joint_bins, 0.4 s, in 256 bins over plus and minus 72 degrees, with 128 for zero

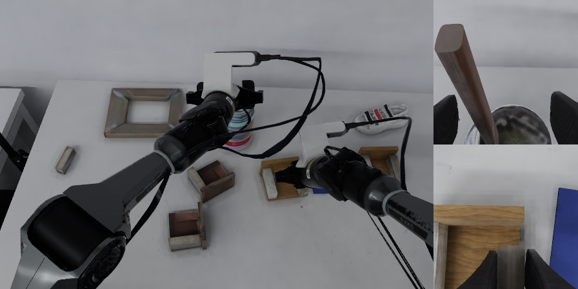R joints 28 108 -67 -18 24 29, 409 -115 56, 50 10 -86, 20 -98 0, 16. L joints -33 118 -95 51 23 -74, 532 40 173, 84 -15 -53, -7 -98 17, 60. Camera -5 38 762, 56 3 -83, 6 -100 0

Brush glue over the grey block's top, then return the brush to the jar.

128 128 128 128 128 128 0 128 126 129 127 129 130 172
